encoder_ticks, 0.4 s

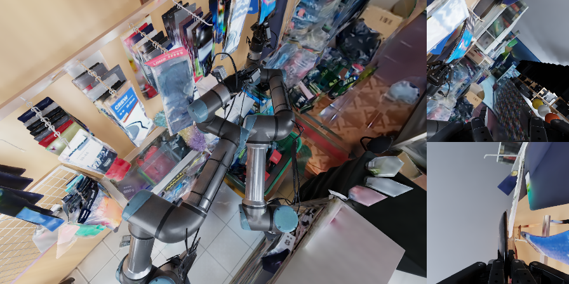R joints 60 -24 40 -94 94 -229, 852 -668 481, 14 -16 98, 98 19 -11, 9. L joints 35 -51 54 -180 -111 -222, 562 -421 565, 25 -97 -6, -69 -22 69, 51. Camera 139 -9 1252, 31 -16 -94, -47 -88 0
2728,1780,2498,974,3115,-555,9,2445,1469,2667,-1,789,-479,51

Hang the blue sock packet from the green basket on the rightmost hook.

2732,1792,2474,986,3116,-559,0,2445,1469,2667,-1,789,-479,50
